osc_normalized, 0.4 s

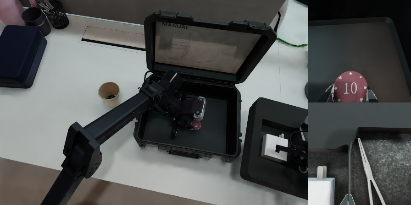R 344 -357 205, 48 -5 -88, -11 -99 0, 1. L 427 -93 50, -13 -75 -65, -99 12 6, 36. Camera 146 -7 778, 42 8 -91, 19 -98 0

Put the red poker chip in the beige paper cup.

[0.000, 0.000, 0.000, 0.000, 0.000, 0.000, 1.00, 0.051, 0.334, 0.145, 0.114, 0.006, 0.188, 0.22]
